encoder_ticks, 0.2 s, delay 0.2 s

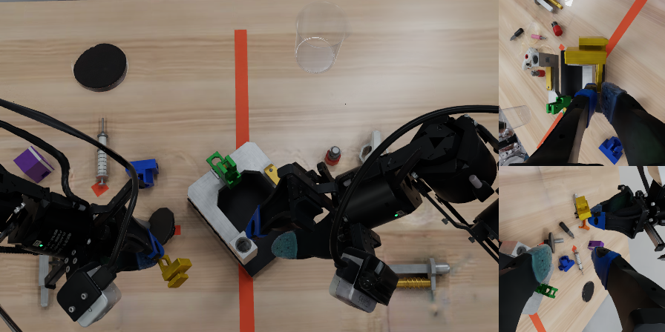R joints 46 47 -55 95 -53 36 67, 231 -23 245, -21 80 -56, 26 60 76, 36. L joints -52 -60 74 92 40 -36 -56, 231 94 183, -15 -70 -70, -50 66 -55, 3. Camera 129 -4 816, 30 -1 -95, -4 -100 0
2566,2585,1425,3134,1443,2462,2813,36,1456,1368,2890,3093,2499,1642,1415,3

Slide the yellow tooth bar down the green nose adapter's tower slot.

2669,2547,1325,3115,1426,2432,2826,35,1414,1419,2900,3071,2542,1678,1357,0
